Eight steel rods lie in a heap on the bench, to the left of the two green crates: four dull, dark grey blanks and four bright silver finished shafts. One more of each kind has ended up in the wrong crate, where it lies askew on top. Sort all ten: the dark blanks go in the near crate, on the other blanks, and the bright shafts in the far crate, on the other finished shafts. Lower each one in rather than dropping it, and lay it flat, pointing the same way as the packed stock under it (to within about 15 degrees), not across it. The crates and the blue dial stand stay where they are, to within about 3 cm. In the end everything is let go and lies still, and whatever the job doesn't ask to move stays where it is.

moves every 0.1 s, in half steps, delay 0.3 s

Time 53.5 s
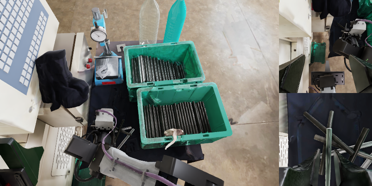C564 R464668293497562579600508497026 L436586263497559581600500504087

R502502498498500500491
R502502498498500500491
R502502498498500500491
R503486493500498502491
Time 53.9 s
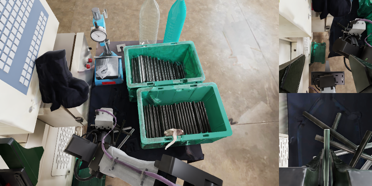C564 R464668293497561579600509497010 L436586263497559581600500504087

R504470489501498506491
R505444485504496513491
R507416483506496520491
R505422485507496518491
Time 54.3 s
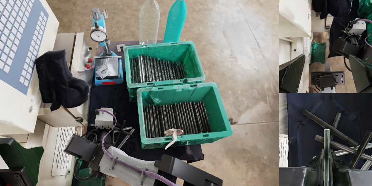C564 R464668293497561579600509497010 L436586263497559581600500504087

R500440488506498513491
R504472489501498506491
R506488489
R504486489
